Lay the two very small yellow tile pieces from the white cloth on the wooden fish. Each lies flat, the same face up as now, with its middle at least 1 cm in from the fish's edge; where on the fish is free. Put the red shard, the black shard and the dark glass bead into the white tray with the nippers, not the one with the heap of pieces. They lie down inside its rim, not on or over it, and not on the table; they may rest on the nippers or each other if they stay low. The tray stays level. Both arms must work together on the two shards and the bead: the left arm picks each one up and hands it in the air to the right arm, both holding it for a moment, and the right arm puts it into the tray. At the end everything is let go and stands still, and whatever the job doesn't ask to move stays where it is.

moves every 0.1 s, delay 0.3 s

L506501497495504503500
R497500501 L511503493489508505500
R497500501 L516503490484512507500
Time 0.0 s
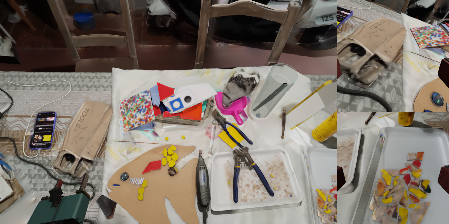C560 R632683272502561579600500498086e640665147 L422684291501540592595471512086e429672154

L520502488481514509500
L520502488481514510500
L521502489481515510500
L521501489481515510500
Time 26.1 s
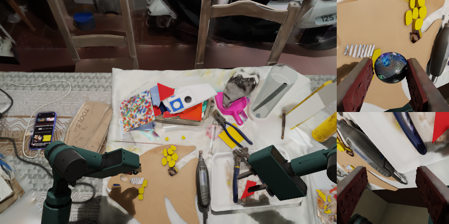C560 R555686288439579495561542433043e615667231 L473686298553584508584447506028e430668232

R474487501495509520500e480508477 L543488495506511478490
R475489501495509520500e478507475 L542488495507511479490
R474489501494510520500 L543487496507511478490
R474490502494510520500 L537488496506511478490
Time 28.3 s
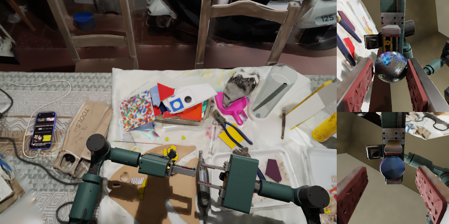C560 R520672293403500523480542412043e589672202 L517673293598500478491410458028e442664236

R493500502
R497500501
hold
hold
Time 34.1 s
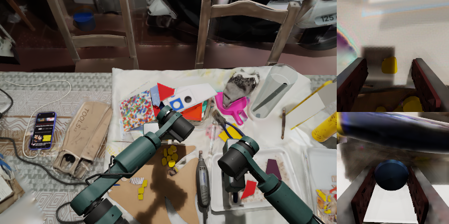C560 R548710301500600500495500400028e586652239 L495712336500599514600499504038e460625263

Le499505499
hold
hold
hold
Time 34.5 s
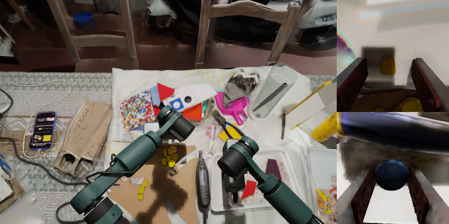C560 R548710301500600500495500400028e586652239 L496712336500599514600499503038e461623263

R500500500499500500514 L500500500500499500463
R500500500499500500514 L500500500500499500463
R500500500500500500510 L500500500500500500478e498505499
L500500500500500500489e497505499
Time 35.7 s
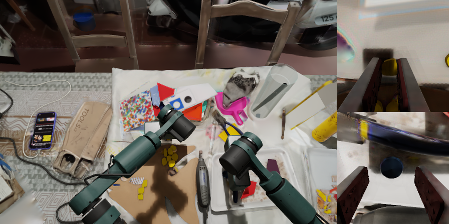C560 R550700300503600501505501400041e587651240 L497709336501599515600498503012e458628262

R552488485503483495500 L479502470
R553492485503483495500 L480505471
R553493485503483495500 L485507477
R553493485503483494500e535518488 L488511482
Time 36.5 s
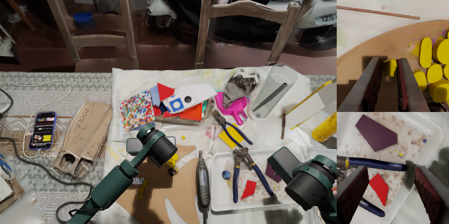C560 R589685289514598515557504418041e611663235 L484707319501599515600499504012e444654249

R524496493502483495500 L500506499
R519497495503483495500 L500504498
R513498497503485496500 L501502498
R510499498502488496500
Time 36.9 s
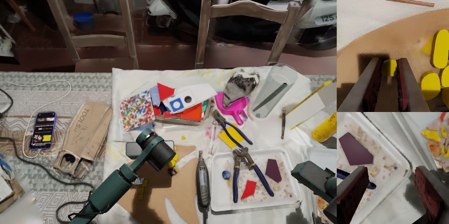C560 R605682285517596523577502436041e626667231 L483710318501599514600499504012e443656248

R505500499501494498500
hold
hold
hold
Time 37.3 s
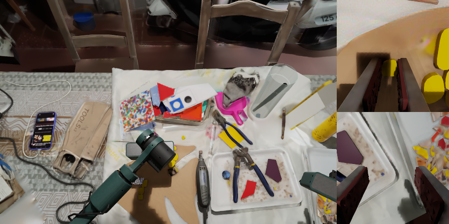C560 R610682284517594530588499453041e635667228 L483711317501599514600499504012e442657247

hold
L500500500500500500523
L500499500500500500523
L500497499500500500514
L500494499
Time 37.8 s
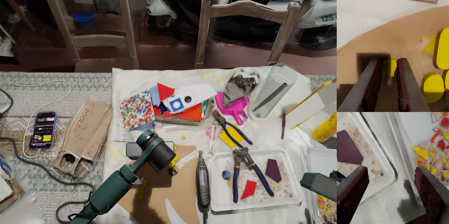C560 R610682284517594530588499453041e635668228 L483711317501599515600499504016e442657247

L500485498501505500500
L501477498502509500500
L509471504502513499500
L518467510503516499500
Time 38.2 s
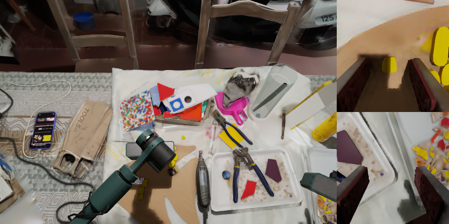C560 R610682284517594530588499453041e635668228 L483708317501599515600499501034e442656248

L527477518504516499500
L533487525503516499500
L535495527503516499500
L536498528504516499500
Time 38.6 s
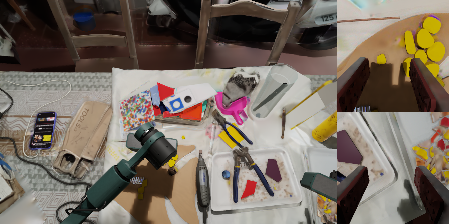C560 R610682284517594530588499453041e635668228 L488698319505598518598498482034e443652252

L530502523503516499500
L527503521503516499500
L519507515504515499500
L513508510504516499500
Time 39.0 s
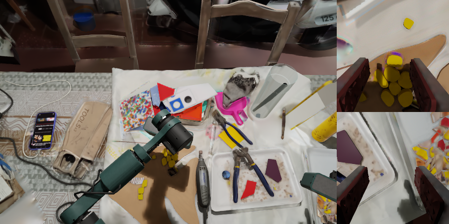C560 R610682284517594530588499453041e635668228 L502697330511597520591499458034e449641258

L506509506502514500500
L503507504502511499500
L501503501501505499500
hold
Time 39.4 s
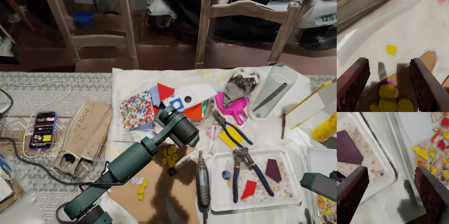C560 R610682284517594530588499453041e635668228 L509701335517596521578500438034e453635261

hold
hold
L501505501
L501511502
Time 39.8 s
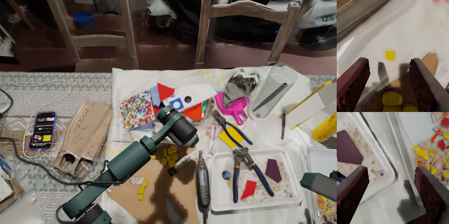C560 R610682284517594530588499453041e635668228 L510702336519596522573500432034e453634261

L501512502
L502512502500500501500
L502512502
L503510503
L502508502
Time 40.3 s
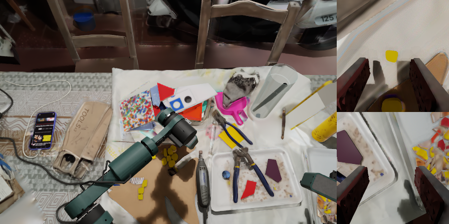C560 R610682284517594530588499453041e635668228 L510707337518596521574501433034e454633261

L502506502
L502505501500501501500e511485502
L502502501e512483502
hold
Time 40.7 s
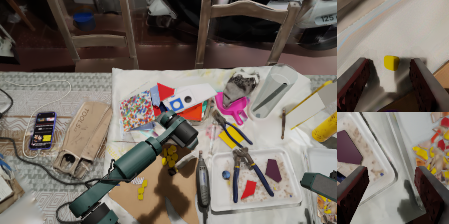C560 R610682284517594530588499453041e635668228 L511712337518596521574501433034e458630262

Le504493501
Le503494501
Le503494501
Le503494501
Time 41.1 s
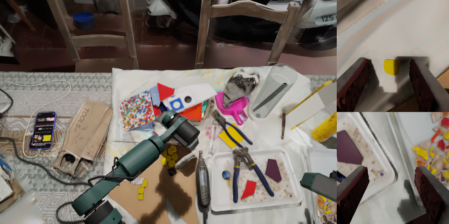C560 R610682284517594530588499453041e635668228 L511712338517596521573502431034e460627262

Le504494501
L500500500499499500466e503494501
L500500500499500500466e503494501
L501498501500500500481
L500499500500500500488e498504499
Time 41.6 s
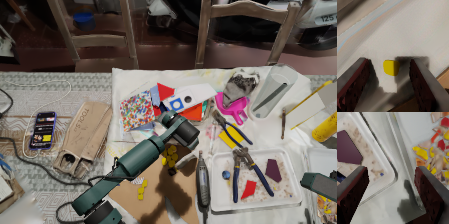C560 R610682284517594530588499453041e635668228 L512712338518596521573501432027e460627262

L500500500500500500488e497505499
L500501500500500500488
L499495500e492512498
L499491498
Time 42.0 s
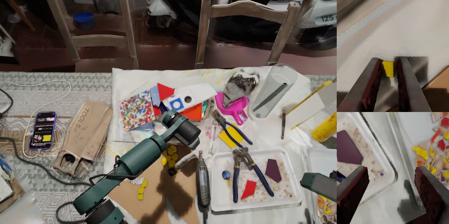C560 R610682284517594530588499453041e635668228 L512712338518596520573501432013e461625262

L496488490
L495483484
L495489472
L497493464
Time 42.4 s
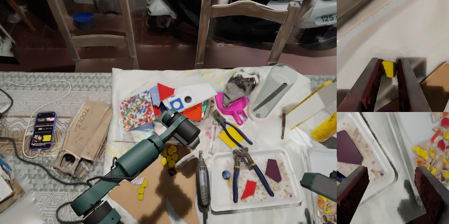C560 R610682284517594530588499453041e635668228 L512709337518596521573501432013e458630261

L497500460
L498502460
L499503460
L500503460
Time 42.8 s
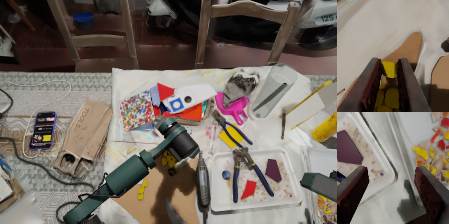C560 R610682284517594530588499453041e635668228 L510703325518596521573501432013e450645256

L500504463
L500506465
L500508472e502519477
L500510478e505517477
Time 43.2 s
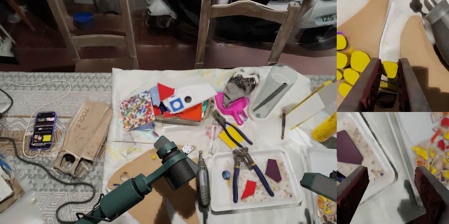C560 R610682284517594530588499453041e635668228 L510703309518596521573501432013e445656247

L501512485
L501512490
L501510495
L501508498
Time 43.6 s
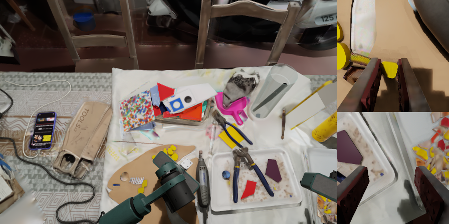C560 R610682284517594530588499453041e635668228 L509707299517596521574501432013e445663239

L501506499e506504492
L501505499e508504491
L502503498
L502501499
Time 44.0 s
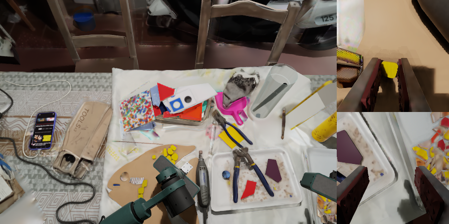C560 R610682284517594530588499453041e635668228 L509710297517596521573501432013e445665237

hold
hold
hold
hold
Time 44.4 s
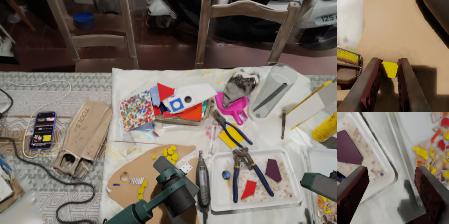C560 R610682284517594530588499453041e635668228 L509711297517596521574502432013e446666235

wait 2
L501500499500500500516
L501500499500500500516
L501498498500501500509
L501495497
L499486495500499499500
L497478494499497499500e509500496
L492473494499495500500e510500496
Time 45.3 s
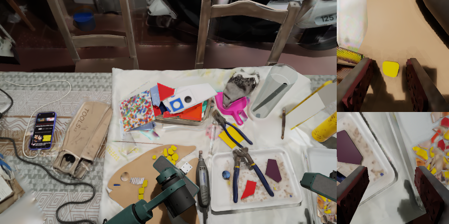C560 R610682284517594530588499453041e635668228 L509710297517596521573502432028e447666235

L489470493500494500500
L483472494500494500500
L479475495500494500500
L475480496500494500500
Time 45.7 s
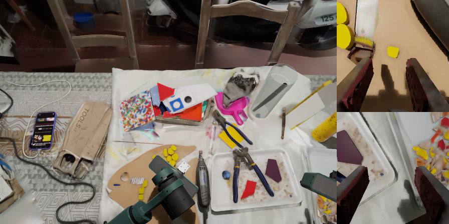C560 R610682284517594530588499453041e635668228 L506701295516596522577501437028e448666234

L472482496500494500500
L472485497500495500500
L473488498500495500500
L478490499500494500500
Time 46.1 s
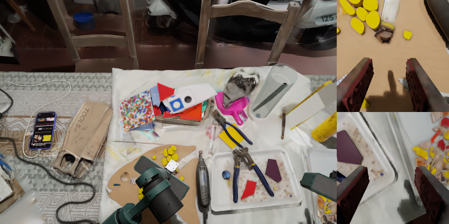C560 R610682284517594530588499453041e635668228 L496690293514596523583501444028e447666234

L484493499499494499500
L489495499499495499500
L493496499500496500500
L497498500
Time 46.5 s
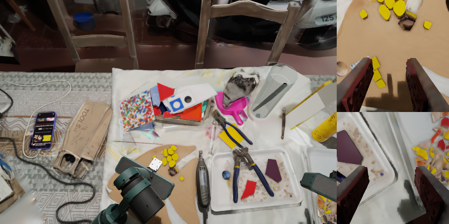C560 R610682284517594530588499453041e635668228 L485685292512596524588501453028e444667234

hold
hold
hold
hold
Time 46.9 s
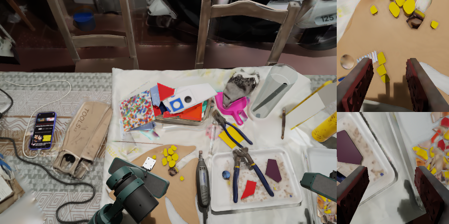C560 R610682284517594530588499453041e635668228 L482684292511596524590500457028e444667234

hold
hold
hold
hold
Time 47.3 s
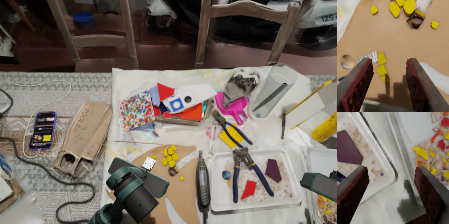C560 R610682284517594530588499453041e635668228 L482684292511596524590500457028e444667234

hold
hold
hold
hold
